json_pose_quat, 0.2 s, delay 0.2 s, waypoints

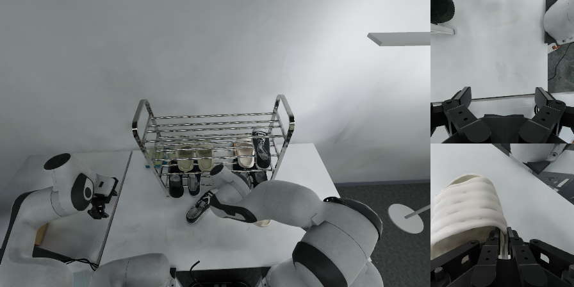R 269 -134 174, -25 -41 -88, -73 68 -10, 9. L 244 452 368, 1 -3 -100, -100 6 -1, 85. Camera -81 -4 1135, 65 1 -76, -1 -100 -2
{"right": {"position": [0.269, -0.134, 0.174], "rotation": [0.203, 0.376, -0.892, 0.145], "gripper": 0.009}, "left": {"position": [0.244, 0.452, 0.368], "rotation": [0.006, 0.686, -0.728, 0.014], "gripper": 0.085}}

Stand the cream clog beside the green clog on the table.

{"right": {"position": [0.250, -0.147, 0.145], "rotation": [0.215, 0.237, -0.942, 0.097], "gripper": 0.000}, "left": {"rotation": [0.004, 0.682, -0.731, 0.016]}}
